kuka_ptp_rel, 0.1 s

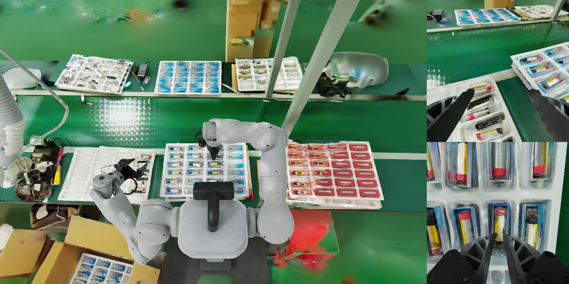R joints 19 -87 -47 -80 78 42 34, 425 5 92, -1 0 -100, 100 -4 -1, 15. L joints 105 -75 -140 -112 16 37 -83, 355 395 148, 73 -34 -59, -38 -92 6, 82. Camera -145 -16 1280, 48 2 -88, 1 -100 -2

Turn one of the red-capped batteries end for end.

R: PTP_REL {A1 0.42, A2 -0.62, A3 -0.84, A4 0.07, A5 0.74, A6 -0.58, A7 -0.12}
R: GRIP(14.2)
